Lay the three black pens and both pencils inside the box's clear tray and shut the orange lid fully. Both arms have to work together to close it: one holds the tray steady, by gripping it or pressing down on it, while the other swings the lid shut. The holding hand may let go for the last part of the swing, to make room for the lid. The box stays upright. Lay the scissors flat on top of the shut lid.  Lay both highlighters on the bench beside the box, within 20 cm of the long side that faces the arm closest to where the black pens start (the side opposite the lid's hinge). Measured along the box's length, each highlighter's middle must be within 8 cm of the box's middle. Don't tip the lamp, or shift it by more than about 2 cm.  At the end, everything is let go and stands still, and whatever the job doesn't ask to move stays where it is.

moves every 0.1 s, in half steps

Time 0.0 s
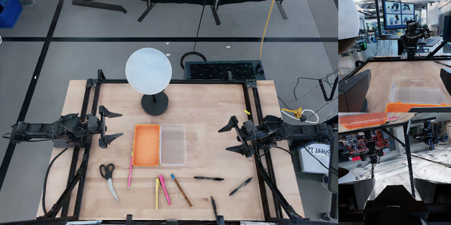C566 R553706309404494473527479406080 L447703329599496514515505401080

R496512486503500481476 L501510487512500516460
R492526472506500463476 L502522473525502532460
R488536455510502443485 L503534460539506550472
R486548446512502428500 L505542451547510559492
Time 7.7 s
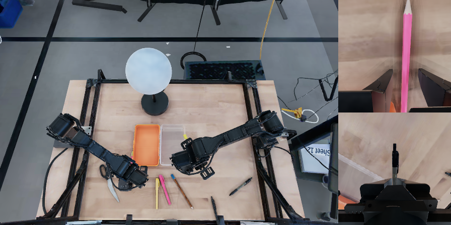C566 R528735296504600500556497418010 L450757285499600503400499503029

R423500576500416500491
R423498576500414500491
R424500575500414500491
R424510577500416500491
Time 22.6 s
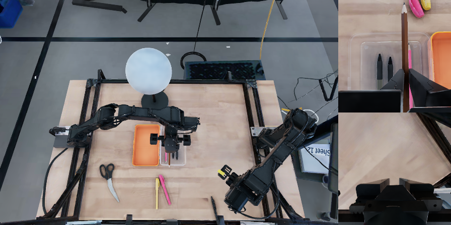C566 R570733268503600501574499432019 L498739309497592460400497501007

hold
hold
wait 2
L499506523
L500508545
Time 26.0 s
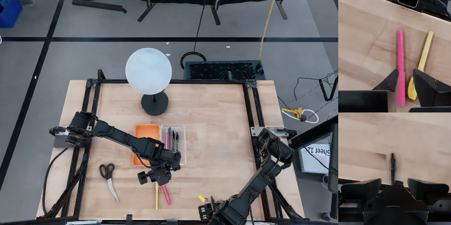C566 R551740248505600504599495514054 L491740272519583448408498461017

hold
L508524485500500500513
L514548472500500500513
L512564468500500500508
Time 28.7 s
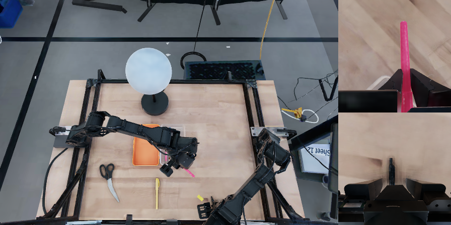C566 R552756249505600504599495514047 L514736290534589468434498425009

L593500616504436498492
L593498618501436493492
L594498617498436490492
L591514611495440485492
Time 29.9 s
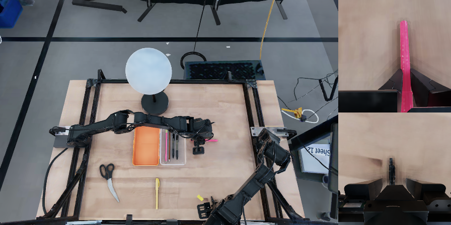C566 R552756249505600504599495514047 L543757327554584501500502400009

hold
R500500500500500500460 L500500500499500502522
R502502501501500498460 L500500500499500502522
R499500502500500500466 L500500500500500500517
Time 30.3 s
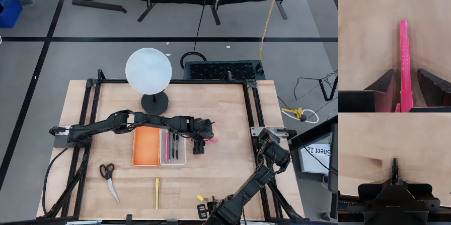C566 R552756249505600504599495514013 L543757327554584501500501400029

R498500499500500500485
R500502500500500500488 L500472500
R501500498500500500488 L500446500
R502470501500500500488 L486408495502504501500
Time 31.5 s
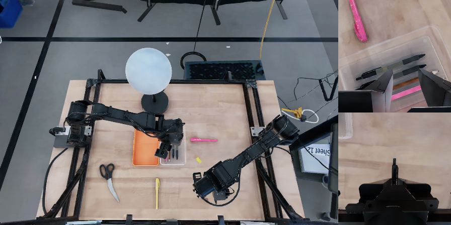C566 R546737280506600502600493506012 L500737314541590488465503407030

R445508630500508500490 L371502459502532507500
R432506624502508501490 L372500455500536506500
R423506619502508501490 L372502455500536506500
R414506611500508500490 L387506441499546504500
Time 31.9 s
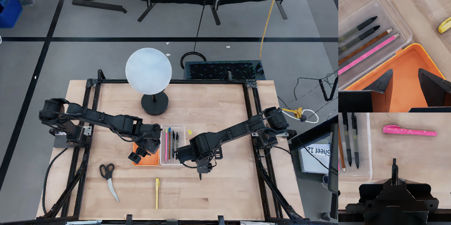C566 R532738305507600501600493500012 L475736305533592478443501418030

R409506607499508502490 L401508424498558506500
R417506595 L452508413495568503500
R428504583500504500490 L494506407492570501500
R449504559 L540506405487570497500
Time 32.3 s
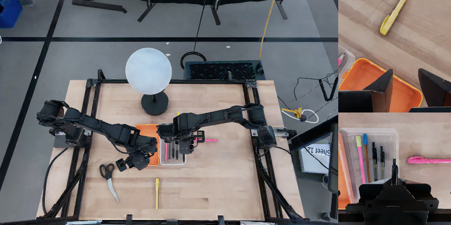C566 R516740322507600500600493497012 L468738288517591461412496452030

R463504542 L564506405483568496500
R483502520 L571506416482560493500
R493500508 L566504430482550493500
L549504450487534494500
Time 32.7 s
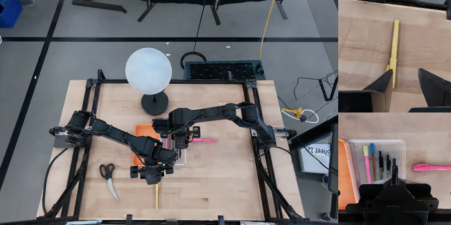C566 R513741326507600500600493497012 L481740272502584446401496490030

L536500462491524495500
L517500480497512497500
L507498492
L500500500
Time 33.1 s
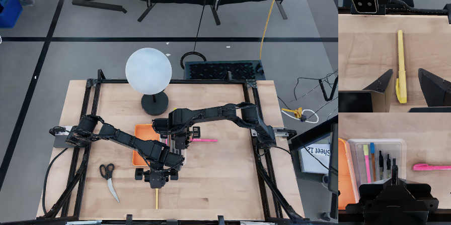C566 R513741326507600500600493497012 L484740268499583444400497498030

hold
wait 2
R502520501 L500522484
R500540500 L498548469499498502500
R501554498 L496564465
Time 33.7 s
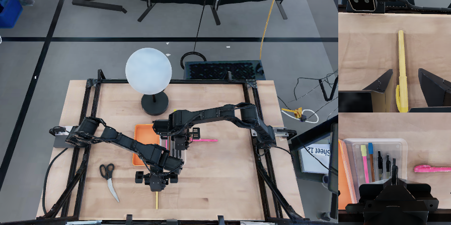C566 R513746326507600500600493497012 L483746265499582443400497497030

R501558498 L498566469500498500500
R500546500 L500554482
R500534500 L498540490
R500516500 L498520499
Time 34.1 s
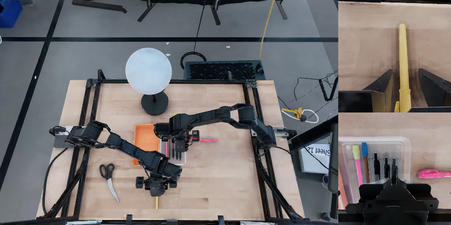C566 R514754326507600500600493497012 L483756262499582443400497497030

R500506500 L500506500
hold
hold
hold
hold
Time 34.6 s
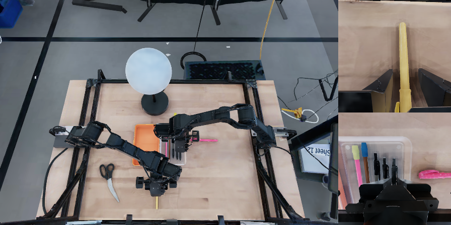C566 R514754326507600500600493497012 L483756262499582443400497497030

R500498500500502500514 L500500500500498500471
R500500500500502500509 L500502500500498500471
R500468500500500500507 L498502499500500500483
R500436500 L500500500500500500492
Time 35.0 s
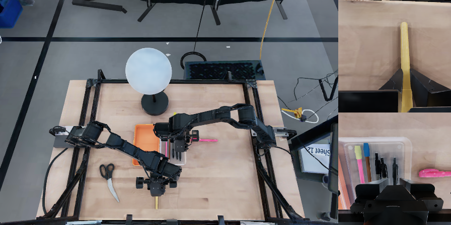C566 R513750326507600500600493496021 L483756262500582443400497495009

R524408484500506500500 L500502500500500500493
R550400467500512500500 L500502500500500500493
R588436442500520500500 L499472502
R614476427500526500500 L499440502
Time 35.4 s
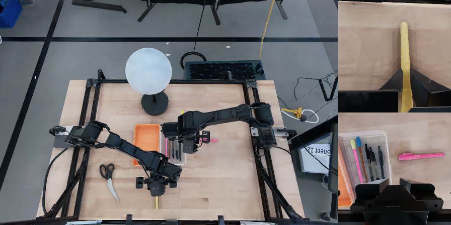C566 R525734318507600500599493486021 L483753262500583444400497495009

R623502417500528500500 L508402515504490501493
R620498414499530502500 L516384530509478505493
R616498407499532502500 L535418563515454508492
R610498402500534500500 L544468586519436509492
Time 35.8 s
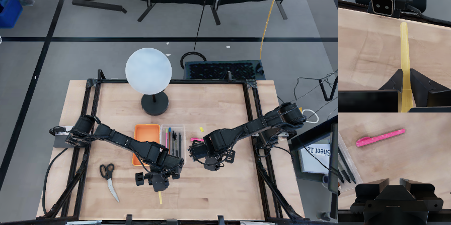C566 R549734300506600501594495465021 L488736270508587451403495474009

R600498391500538500500 L556498600518426507492
R593498387498542499500 L563498598514426505492
R575496390500540500500 L579498595508426499492
R560498401500538500500 L593496597507424495492
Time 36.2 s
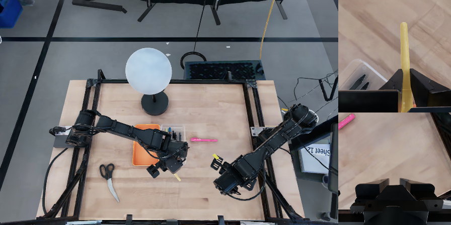C566 R566733278504600501581497441021 L502736290527592471429499429009

R540498426500526500500 L607500593504426493492
R526500449500520500500 L617498588501430490492
R511500475500508500500 L622498582496436486492
R504500493 L624496579495438485492
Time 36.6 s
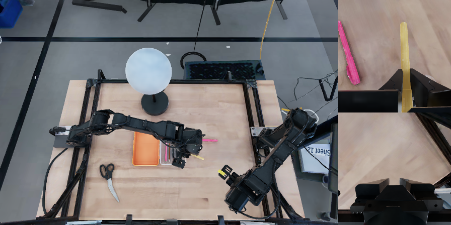C566 R570733268503600501573499432021 L526737307544589490470504405009

L620514575492444479492
L612530569490448475492
L568566544493468486493
L525592517497488500493
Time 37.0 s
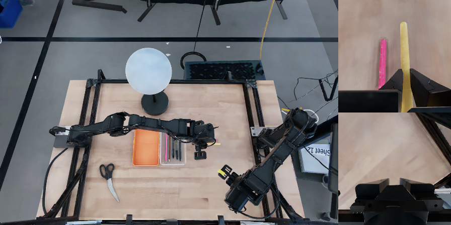C566 R570733269503600501574499432021 L543744319556583502501502400009

L502584501
L498560499
L501524498
L502506501
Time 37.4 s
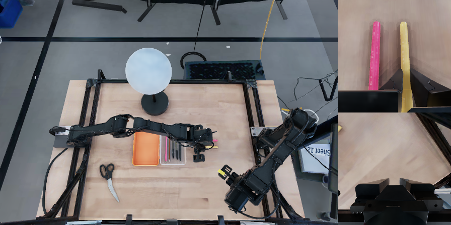C566 R570733269503600501574499432021 L543756319554584502500502400009

hold
L498504499
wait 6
L500500500500500500522
L498500499500500500523
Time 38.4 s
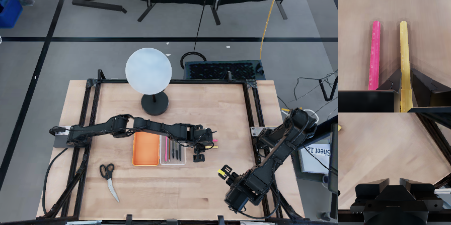C566 R570733269503600501574499432021 L543757318554584501500502400020

L500472500500500500518
L500446500
R473504513499512510500 L487408494
R445506524499524520500 L471390491
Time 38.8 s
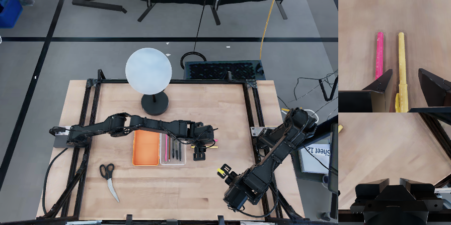C566 R567733270499600501571501429021 L541744318553585501500502400030

R406510540497538534500 L428430479503500497500
R384510550493548544500 L390474468505500497500
R371510557488552548500 L373510463505498497500
R371510557485552548500 L371510465
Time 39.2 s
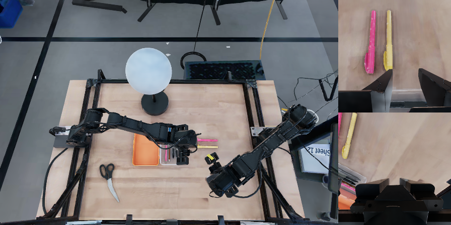C566 R544737279470595500542514410021 L520738312555583504500505400030

R372510558481550550500 L373506466504498495500
R373510557476548548500 L373508463504498495500
R386508552475542544500 L373508463504498495500
R400508545476534537500 L374508465504498495500
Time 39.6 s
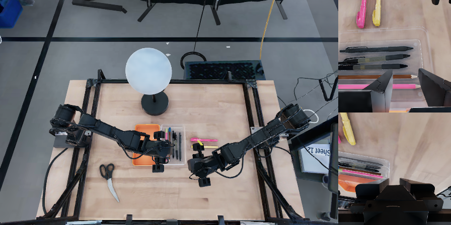C566 R520739289441581500509507401021 L494739305557582507501508400030

R426506533481524528500 L374508465504498495500
R446506525484518521500 L373510463504498495500
R475504510494508510500 L389506469504498495500
R492500503 L403506474
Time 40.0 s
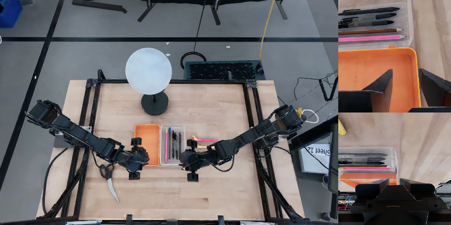C566 R510740293432573500498498400021 L470740298560580510502512401030

L428504482503498497500
L445504487
L474502493
L491500498
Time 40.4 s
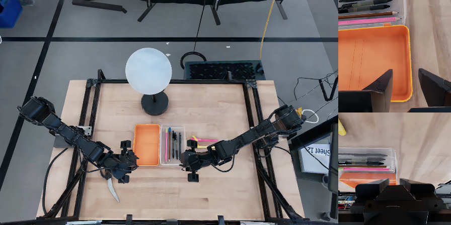C566 R510741293432573500498499400021 L461741296560579512503513401030

hold
hold
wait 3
R492526501500500500515 L514520496500498500500
R484554500500500500515 L528542492
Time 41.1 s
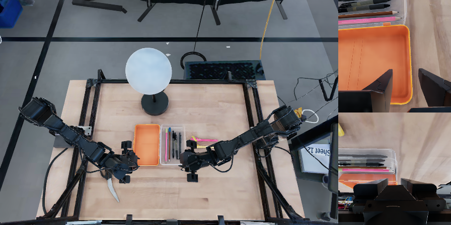C566 R509744293432573500498499400029 L463743296560579512503513401030

R490558499500500500510 L532554491500496500500
R494546500 L528556492
R497524500 L520546496
R500508500 L513534498500498500500
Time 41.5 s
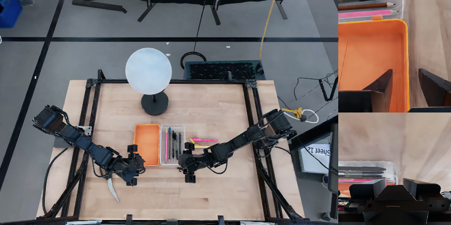C566 R508751293432573500498499400035 L468753295560579514505513401030

L505518497
L501506498
hold
hold
hold
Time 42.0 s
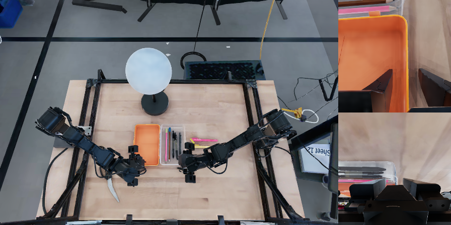C566 R508751293432573500498499400035 L468755295560579514505513401030

R502502501498500499465 L500500500500500500470
R501502498498500499465 L500500497500500500470
R500502500500500500477 L501500498500500500483
hold
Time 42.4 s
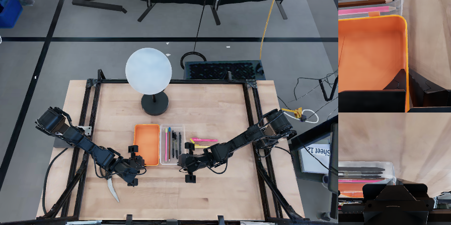C566 R508751293432573500498499400004 L468754295560579514506514401003

hold
hold
L498488499499498520498
L496474499499498541498
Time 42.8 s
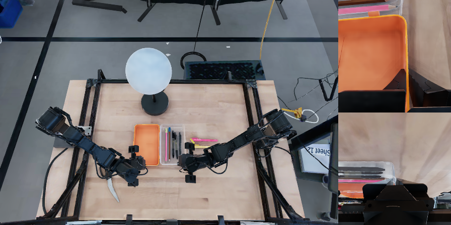C566 R509751293432573500499499400004 L468754294557581515505514401003

L498458499498496560498
L500456500499496565498
L506454500499496568498
L511452499497496567498
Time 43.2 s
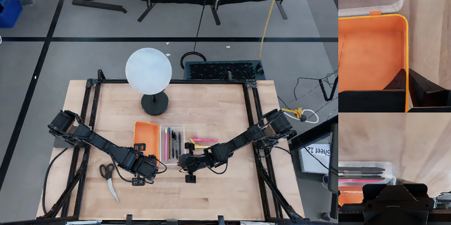C566 R509751292432573500499499400004 L468745294508598515501515401003

L513460501498496560498
L516466500499496550498
L510482501499498526498
L507492501500500506498
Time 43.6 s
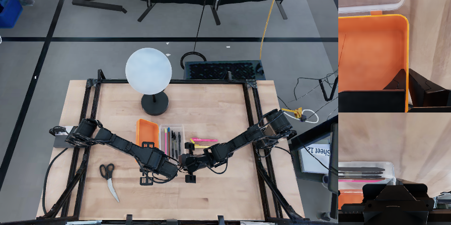C566 R508751293432573500499499400004 L470740294480597514499514401003

hold
L504498501
L503498500
hold
L504498501
L504498501
L504498501
L503498500
hold
L504498501
L503498500
L504498501
L504498501
L504498501
L504498501
L503496500
L504498501
L504498501
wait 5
L503496500498498499515
L503494500498498499515
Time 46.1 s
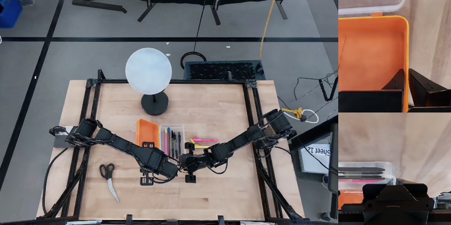C566 R508751293432573500499499400004 L471740294481597514500514401011

L506452500489498491511
L505410497476500485500
L489394501483502456500
L469402508494502431500
